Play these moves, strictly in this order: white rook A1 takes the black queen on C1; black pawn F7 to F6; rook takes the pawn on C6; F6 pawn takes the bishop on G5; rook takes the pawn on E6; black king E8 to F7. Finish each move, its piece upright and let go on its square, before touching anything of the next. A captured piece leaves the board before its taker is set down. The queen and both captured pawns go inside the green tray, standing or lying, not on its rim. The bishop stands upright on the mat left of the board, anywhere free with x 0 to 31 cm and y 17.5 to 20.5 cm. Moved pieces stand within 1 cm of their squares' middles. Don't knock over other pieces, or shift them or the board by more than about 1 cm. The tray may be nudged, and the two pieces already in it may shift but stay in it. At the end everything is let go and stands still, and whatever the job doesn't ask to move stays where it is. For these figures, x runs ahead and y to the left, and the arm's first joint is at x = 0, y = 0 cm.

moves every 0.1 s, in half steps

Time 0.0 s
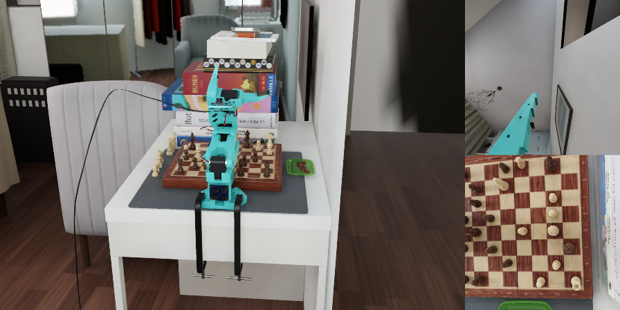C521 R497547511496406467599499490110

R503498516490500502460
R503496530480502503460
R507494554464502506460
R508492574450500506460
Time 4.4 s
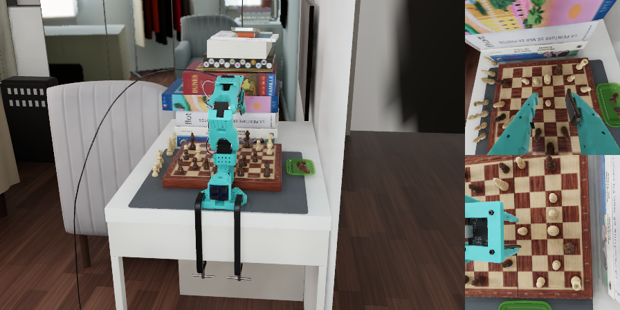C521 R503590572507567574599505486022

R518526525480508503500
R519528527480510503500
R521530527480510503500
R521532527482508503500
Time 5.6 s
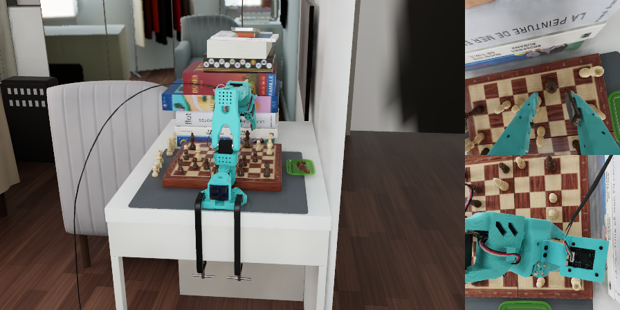C521 R511605585510582556596506474022

hold
hold
R503496504
R503496504
hold
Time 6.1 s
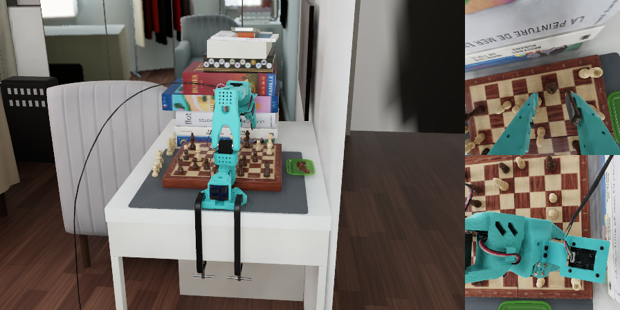C521 R511604585510582556596506474022

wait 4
R500514500498500500500
R500526500496500501500
R500532502
R501536504
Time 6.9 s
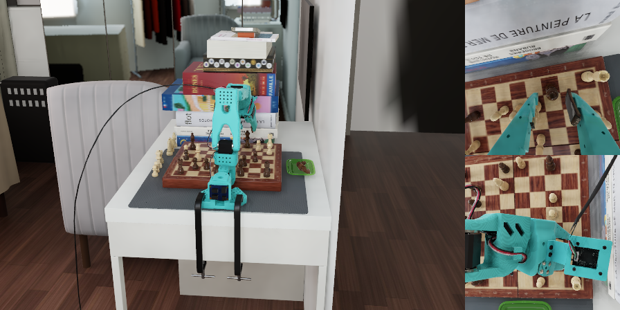C521 R511607587510582557596506474022

R504528501
R508522499496502501500
R506514497496502501477
R504508497498502500477
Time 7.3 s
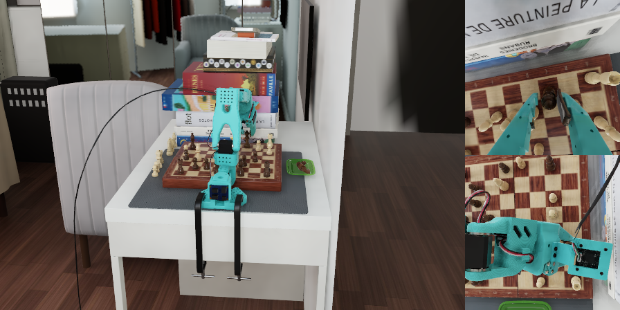C521 R512610587511582556596506473014

R502504498498500500487
R502504500498500500487
R502502500498500500487
R502488498500500500490
R502472502504502499490
R510464498506506501490
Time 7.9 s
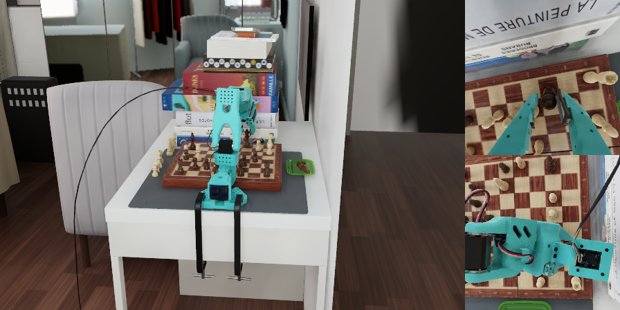C521 R513609587511583555596506473014

R519464495508512501490
R541466489511522502490
R556464485515530504490
R560482470505532505490
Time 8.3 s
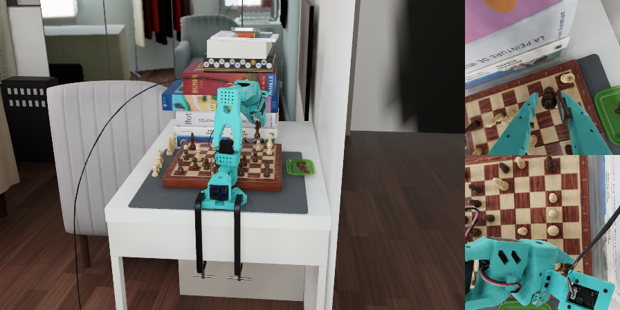C521 R521603585518579558591509459014

R552504457495532509490
R557516440490538512490
R563522429486542514490
R564524423486546514490
